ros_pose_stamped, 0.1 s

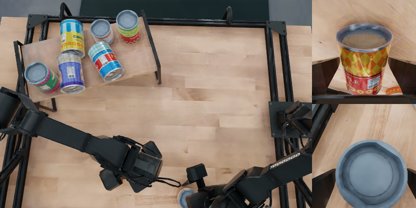R -257 -119 37, -18 56 -81, 95 31 0, 78. L -174 54 37, -21 -13 -97, 54 -84 -1, 79. Camera -154 -8 846, 24 0 -97, 3 -100 0
right_pose: {position: {x: -0.2567, y: -0.1188, z: 0.0366}, orientation: {x: -0.558, y: -0.771, z: -0.181, w: 0.248}}
right_gripper: {position: 0.0783}
left_pose: {position: {x: -0.1736, y: 0.0545, z: 0.0369}, orientation: {x: 0.951, y: 0.281, z: -0.122, w: 0.033}}
left_gripper: {position: 0.0792}

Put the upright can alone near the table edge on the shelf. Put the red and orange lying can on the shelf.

right_pose: {position: {x: -0.2575, y: -0.1160, z: 0.0311}, orientation: {x: -0.558, y: -0.771, z: -0.182, w: 0.248}}
right_gripper: {position: 0.0561}
left_pose: {position: {x: -0.1745, y: 0.0543, z: 0.0307}, orientation: {x: 0.951, y: 0.281, z: -0.122, w: 0.033}}
left_gripper: {position: 0.0622}
